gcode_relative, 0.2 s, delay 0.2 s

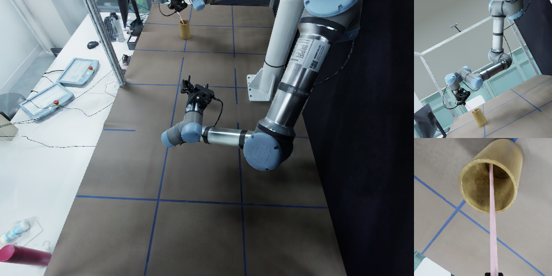R 672 -637 220, 15 -62 -77, 79 54 -29, 8. L 436 341 344, -2 -100 0, -88 2 -47, 88. Camera 372 1118 1010, 2 -57 -82, -100 -3 1

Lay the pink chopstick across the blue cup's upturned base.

T1 G91 G1 X-12.5 Y38.4 Z10.0 A3.0 B-4.1 C-1.6 S0.0
T2 G91 G1 X0.0 Y0.0 Z0.0 A0.0 B0.0 C0.0 S87.5
